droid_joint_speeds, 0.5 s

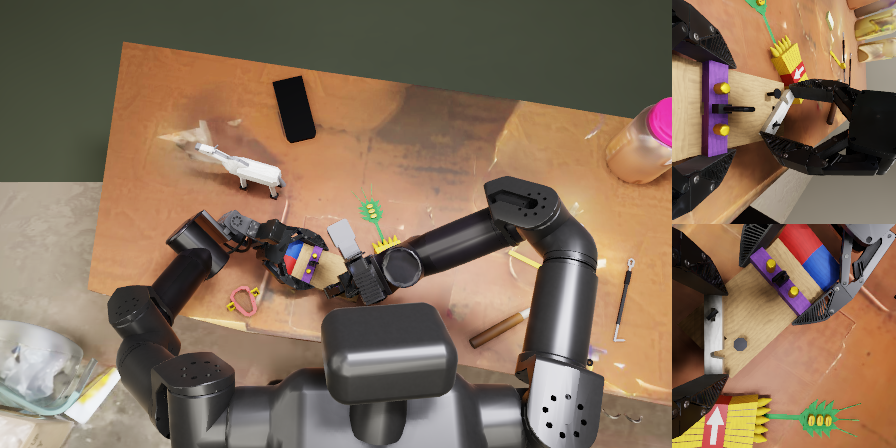R joints -90 -19 129 -114 -137 3 -54, 310 8 36, 20 9 -98, 45 -90 1, 91. L joints -35 38 -61 -61 20 -26 -71, 338 77 25, -30 -81 -51, -94 35 0, 92. Camera 13 58 1315, 32 -1 -95, -1 -100 1

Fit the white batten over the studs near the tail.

[-0.10, 0.06, 0.01, 0.14, 0.29, 0.51, 0.33, 0.52, 0.00, 0.00, 0.00, 0.00, 0.00, 0.00, 0.00, 0.50]
